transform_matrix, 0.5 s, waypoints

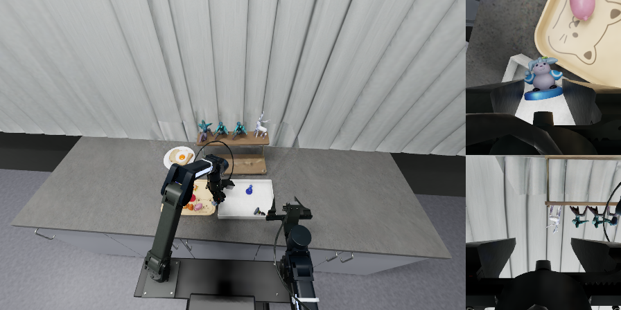R 244 -236 276, 100 3 -6, -3 100 -1, 84. L 331 62 88, -27 -2 -96, 87 43 -25, 45. Camera -107 -34 987, 63 2 -77, 2 -100 0
right matrix: -0.062 -0.033 0.998 0.244 -0.011 0.999 0.032 -0.236 -0.998 -0.009 -0.062 0.276; gripper: 0.084
left matrix: -0.414 0.868 -0.273 0.331 0.905 0.425 -0.018 0.062 0.100 -0.255 -0.962 0.088; gripper: 0.045

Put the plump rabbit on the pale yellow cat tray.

left matrix: 0.167 0.950 -0.262 0.355 0.982 -0.135 0.134 0.188 0.092 -0.280 -0.956 0.090; gripper: 0.000
